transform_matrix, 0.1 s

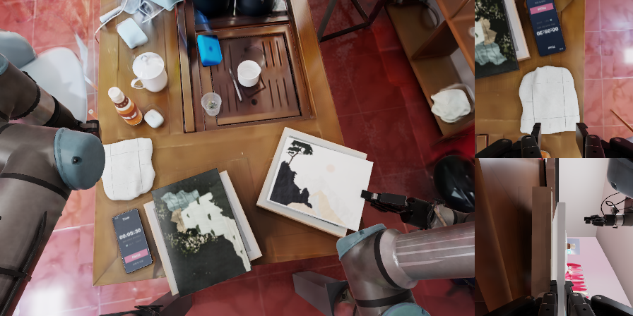R 296 -372 56, 46 89 -4, 2 4 100, 11. L 473 318 232, 1 0 -100, 0 100 0, 43. Camera 201 0 851, 30 -4 -95, -13 -99 0
right matrix: -0.888 0.020 0.459 0.296 0.459 0.036 0.887 -0.372 0.001 0.999 -0.041 0.056; gripper: 0.011
left matrix: -1.000 -0.003 0.006 0.473 -0.003 1.000 0.001 0.318 -0.006 0.001 -1.000 0.232; gripper: 0.043

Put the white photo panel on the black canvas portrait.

right matrix: -0.888 0.020 0.459 0.296 0.460 0.035 0.887 -0.372 0.002 0.999 -0.041 0.114; gripper: 0.000
left matrix: -1.000 -0.004 0.006 0.473 -0.004 1.000 0.001 0.318 -0.006 0.001 -1.000 0.232; gripper: 0.044
